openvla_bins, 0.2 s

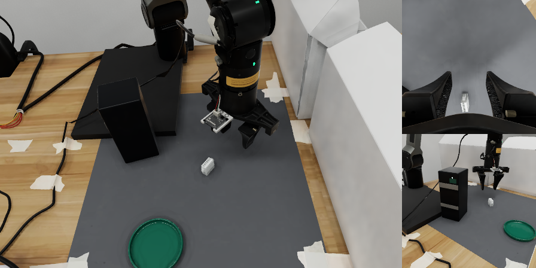R 63 -1 515, 7 63 77, 70 52 -49, 46. Camera 450, -9 -64 -77

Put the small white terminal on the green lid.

124 131 125 128 126 126 115
